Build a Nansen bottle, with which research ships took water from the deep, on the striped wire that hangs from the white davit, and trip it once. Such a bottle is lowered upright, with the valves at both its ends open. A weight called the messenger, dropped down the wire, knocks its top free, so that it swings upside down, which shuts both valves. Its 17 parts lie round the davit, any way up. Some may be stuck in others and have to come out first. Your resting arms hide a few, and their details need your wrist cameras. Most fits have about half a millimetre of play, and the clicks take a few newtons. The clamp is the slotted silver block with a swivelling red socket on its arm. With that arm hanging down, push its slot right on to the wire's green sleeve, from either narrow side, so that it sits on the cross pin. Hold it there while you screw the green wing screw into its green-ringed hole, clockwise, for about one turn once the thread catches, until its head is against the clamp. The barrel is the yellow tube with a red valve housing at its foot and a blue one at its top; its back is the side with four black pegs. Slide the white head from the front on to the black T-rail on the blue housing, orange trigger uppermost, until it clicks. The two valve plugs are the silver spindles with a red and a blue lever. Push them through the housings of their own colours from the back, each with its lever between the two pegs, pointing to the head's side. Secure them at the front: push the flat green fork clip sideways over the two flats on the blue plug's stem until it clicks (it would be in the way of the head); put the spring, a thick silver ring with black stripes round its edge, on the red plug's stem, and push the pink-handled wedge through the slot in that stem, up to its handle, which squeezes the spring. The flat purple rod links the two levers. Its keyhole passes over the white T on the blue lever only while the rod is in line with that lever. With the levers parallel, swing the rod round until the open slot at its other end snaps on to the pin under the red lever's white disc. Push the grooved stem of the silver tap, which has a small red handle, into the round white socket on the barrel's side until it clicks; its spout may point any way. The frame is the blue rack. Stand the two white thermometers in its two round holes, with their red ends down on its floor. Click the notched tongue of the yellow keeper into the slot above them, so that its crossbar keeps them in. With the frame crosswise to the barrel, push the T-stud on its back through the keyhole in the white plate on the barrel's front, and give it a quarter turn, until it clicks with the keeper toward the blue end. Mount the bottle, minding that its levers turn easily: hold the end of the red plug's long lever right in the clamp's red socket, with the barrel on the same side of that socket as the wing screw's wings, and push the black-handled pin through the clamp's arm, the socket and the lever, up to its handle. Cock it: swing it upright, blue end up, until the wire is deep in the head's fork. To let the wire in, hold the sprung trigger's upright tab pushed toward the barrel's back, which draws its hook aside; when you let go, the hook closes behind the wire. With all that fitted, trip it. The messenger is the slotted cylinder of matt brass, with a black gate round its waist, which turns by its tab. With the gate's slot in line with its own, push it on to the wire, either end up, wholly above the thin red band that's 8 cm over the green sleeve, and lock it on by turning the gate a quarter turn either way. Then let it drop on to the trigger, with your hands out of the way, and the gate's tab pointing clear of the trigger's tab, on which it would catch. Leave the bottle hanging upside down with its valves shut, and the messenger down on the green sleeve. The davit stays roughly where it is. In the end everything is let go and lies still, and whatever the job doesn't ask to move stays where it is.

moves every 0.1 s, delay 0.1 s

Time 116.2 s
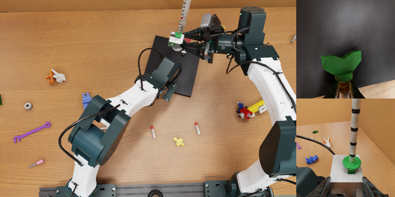C571 R526661352406522525526498597035 L516728341520591537588500452012

R496500496 L501503496499501501489
R496500496 L501503497
R496500496 L501503496
R496500496 L501503496
R496500496 L501503496
R496500496 L500503496
R496500496 L501503496
R496500496 L501503496
R496500496 L501503496
R496500496 L500497496
R496500496 L500490495
R496500496 L499486496499500500490
R496500496 L500481498
R496500496 L497475501500496498490
R496500496 L494469504501494498490
